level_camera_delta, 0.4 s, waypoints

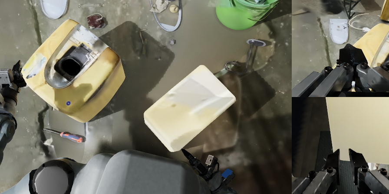R 159 1181 23, -67 -28 68, -20 96 20, 15. L -483 1009 353, -3 42 91, 100 0 3, 0. Camera 1443, 0 98 21, 100 0 0

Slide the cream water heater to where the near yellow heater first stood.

R490493510503498503501 L500500500500500500500
